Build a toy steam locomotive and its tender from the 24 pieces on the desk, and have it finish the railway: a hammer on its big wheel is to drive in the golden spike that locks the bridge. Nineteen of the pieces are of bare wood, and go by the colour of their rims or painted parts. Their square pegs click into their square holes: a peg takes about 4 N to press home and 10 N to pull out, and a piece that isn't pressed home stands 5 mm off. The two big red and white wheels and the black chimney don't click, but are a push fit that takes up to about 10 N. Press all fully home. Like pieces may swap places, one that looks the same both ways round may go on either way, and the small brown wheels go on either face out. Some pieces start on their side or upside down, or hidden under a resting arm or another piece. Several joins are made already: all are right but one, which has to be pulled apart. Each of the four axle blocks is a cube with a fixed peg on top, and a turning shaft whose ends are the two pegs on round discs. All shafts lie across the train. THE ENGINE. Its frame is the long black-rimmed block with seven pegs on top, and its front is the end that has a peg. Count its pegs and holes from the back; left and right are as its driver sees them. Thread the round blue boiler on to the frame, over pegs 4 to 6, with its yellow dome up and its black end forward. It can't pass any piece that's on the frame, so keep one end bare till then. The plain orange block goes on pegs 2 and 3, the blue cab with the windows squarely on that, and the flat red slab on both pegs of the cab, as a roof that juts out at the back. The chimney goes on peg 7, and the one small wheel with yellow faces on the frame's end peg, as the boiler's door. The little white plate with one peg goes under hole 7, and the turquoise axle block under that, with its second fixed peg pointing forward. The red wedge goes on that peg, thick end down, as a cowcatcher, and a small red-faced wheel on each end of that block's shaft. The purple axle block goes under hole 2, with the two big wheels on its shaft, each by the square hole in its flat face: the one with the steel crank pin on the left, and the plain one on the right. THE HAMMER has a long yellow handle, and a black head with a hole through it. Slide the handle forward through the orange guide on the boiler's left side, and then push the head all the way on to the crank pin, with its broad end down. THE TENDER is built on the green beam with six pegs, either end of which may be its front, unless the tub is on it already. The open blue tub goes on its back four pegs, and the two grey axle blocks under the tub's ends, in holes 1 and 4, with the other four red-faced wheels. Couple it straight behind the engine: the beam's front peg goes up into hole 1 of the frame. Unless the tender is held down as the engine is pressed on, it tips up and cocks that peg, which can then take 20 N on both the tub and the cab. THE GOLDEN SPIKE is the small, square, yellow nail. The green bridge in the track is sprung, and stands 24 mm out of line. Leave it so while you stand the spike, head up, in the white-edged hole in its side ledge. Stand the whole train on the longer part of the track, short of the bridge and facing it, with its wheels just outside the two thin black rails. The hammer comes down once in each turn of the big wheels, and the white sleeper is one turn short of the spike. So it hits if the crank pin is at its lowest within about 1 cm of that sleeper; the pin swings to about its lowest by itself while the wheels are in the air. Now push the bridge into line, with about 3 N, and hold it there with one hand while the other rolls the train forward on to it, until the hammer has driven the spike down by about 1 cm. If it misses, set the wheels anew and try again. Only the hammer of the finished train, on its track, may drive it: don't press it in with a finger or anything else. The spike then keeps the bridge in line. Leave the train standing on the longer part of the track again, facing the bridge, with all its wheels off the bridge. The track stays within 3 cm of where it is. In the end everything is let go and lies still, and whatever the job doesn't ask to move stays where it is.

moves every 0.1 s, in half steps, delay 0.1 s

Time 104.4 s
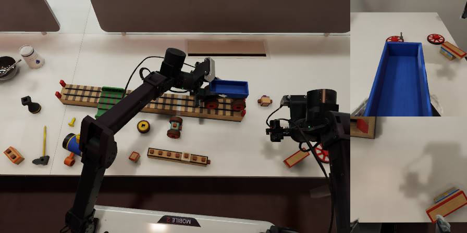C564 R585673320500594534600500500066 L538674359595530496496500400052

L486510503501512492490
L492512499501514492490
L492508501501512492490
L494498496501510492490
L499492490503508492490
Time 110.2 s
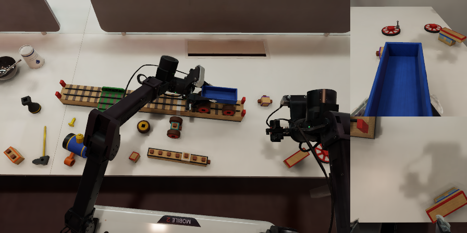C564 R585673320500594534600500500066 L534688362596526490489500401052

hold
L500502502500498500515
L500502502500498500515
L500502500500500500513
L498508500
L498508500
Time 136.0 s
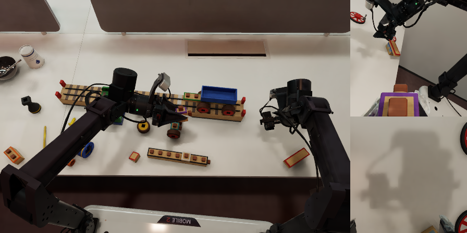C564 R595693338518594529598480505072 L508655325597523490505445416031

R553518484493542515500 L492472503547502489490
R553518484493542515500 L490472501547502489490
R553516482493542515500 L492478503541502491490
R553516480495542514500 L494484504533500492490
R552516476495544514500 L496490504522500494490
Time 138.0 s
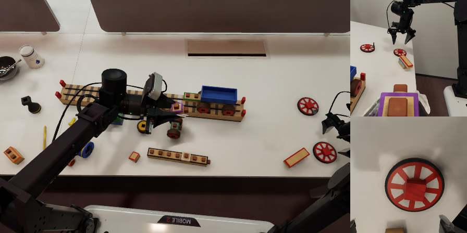C564 R640703321503600503543501410072 L505649324599516495499479402031

R503504486496510504500
R505504484496512506500
R507504481496514506500
R505502484496512504500
R499502490496508504500
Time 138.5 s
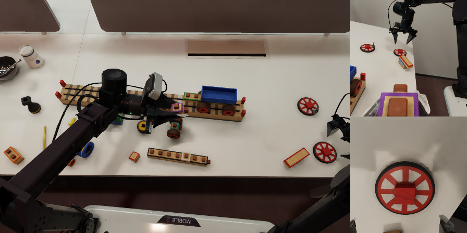C564 R643704319501600502535501406072 L505649324599516495499479402031

R495502492496504504500
R493502492
R493500492
R496500494
R496502494
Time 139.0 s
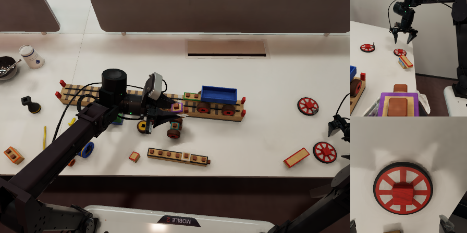C564 R643704319501600501533501405072 L505649324599516495499479402031

R496502494
R498500496
hold
hold
hold
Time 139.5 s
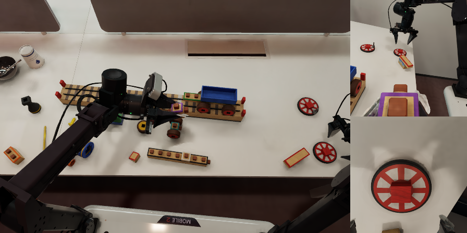C564 R643704318500600500532500405072 L505649324599516495499479402031

hold
R500514500500500500474
R500526500500500500474
R502534502500500498485
R502534506
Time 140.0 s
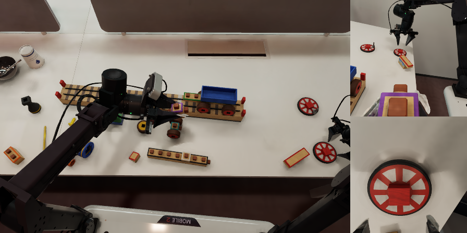C564 R642707318499600499532500405048 L505649324599516495499479402031

R502534504
R504530504
R504526504
R504516504
R502514504
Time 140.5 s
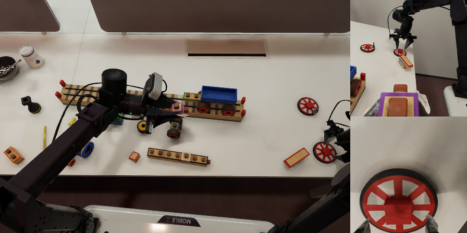C564 R643714318499600500532500405047 L505649324599516495499479402031

R502514502
R502518502
R502518502
R502518502
R502510502
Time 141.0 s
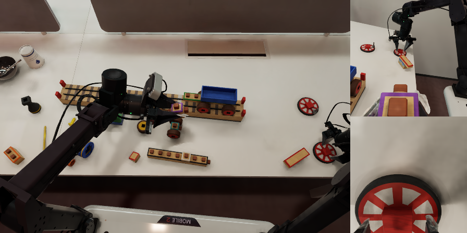C564 R643717318499600500532500405047 L505649324599516495499479402031

R502504502
hold
hold
R502502502500500498460
R500502502500500498460
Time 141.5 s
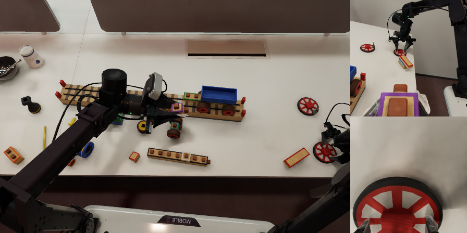C564 R643718318500600500532500405040 L505649324599516495499479402031

R500502500500500500467
R500502500500500500476
R500502500500500500476
R500500500500500500476
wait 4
R500478500
R500456498
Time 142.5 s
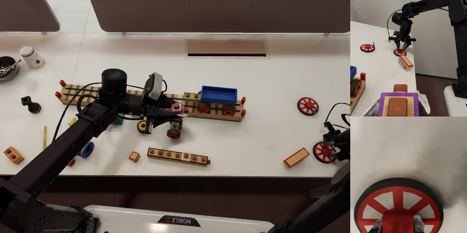C564 R643718318500600500532500405026 L505649324599516495499479402031

R492436503502498502490
R486426505504496504490
R456422523511488511490
R427422537515480519490
R415434540518478523490
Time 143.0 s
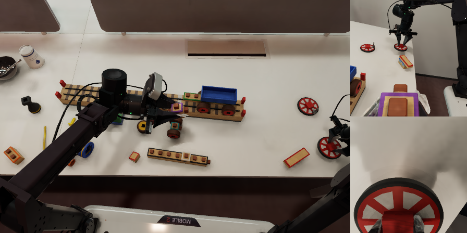C564 R638704321495600503536505407026 L505649324599516495499479402031

R418446536518480523490
R428454529516482521490
R451464520511488513490
R447462520513486513490
R437458523515484517490
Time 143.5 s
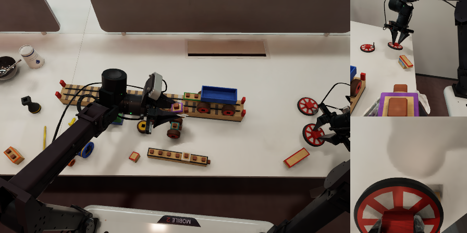C564 R623696328481598511545519413026 L505649324599516495499479402031

R428452527518482521490
R445462522513486515490
R445464518513488515490
R435460519515486517490
R423452522518484521490
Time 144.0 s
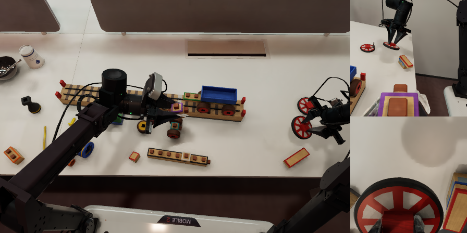C564 R611690333469594516550530419026 L505649324599516495499479402031

R441460516515486517490
R443460512515486517490
R437456513515486519490
R425450515518484521490
R441460512513486517490
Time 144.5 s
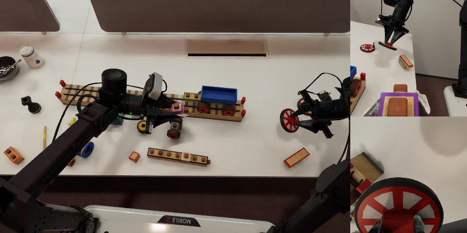C564 R598684336456588520553543427026 L505649324599516495499479402031

R442458508515488517490
R434454507515486519490
R422448508518484523490
R438458506513486519490
R442456502513488519490
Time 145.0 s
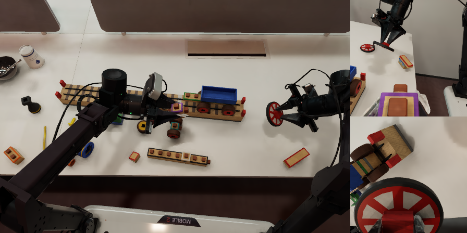C564 R583677339444580522554556437026 L505649324599516495499479402031

R436452501516486521490
R424444502518484525490
R440456500514486521490
R444458498512488521490
R437452495514486523490
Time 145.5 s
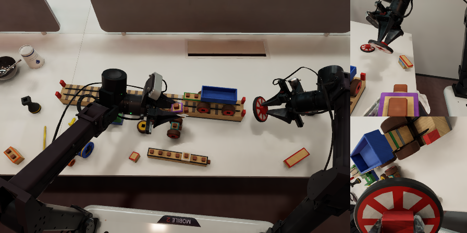C564 R570670339432570522552567447026 L505649324599516495499479402031

R425444493516484527490
R441454494514488521490
R445454492514488521490
R439450488512486523490
R427442487514484527490
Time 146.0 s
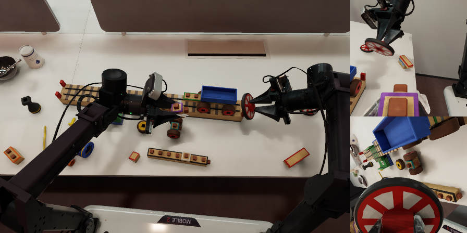C564 R558663338422560520548576456026 L505649324599516495499479402031

R443452488512488523490
R449452486510488523490
R441450482510486525490
R428442477512482527490
R447450482510486523490
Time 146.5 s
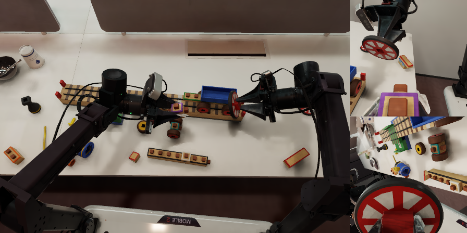C564 R545656335413547514541585465026 L505649324599516495499479402031

R450454480508488524490
R442454474508486524490
R430446469510480527490
R448452476508484524490
R456462479505488520490
